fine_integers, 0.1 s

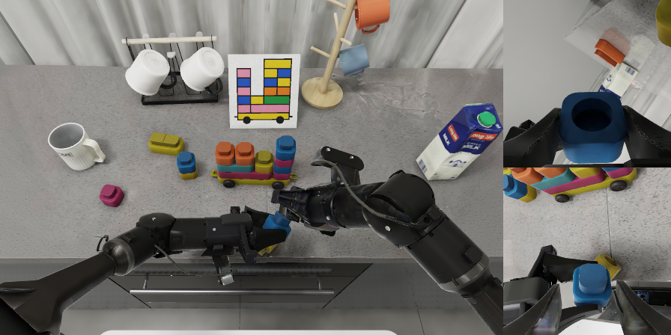R 241 -82 190, 37 38 -84, -6 -90 -44, 46. L 235 -49 122, 12 -97 -20, 80 21 -56, 41. Camera -3 5 697, 55 -1 -84, 0 -100 1
24148,-8211,19034,-26568,2026,-4952,4638,23484,-4879,12158,8277,18486,-14158,4106

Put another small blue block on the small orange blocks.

24151,-8212,19032,-26581,2029,-4939,4688,24068,-4930,12865,7739,18390,-14328,0
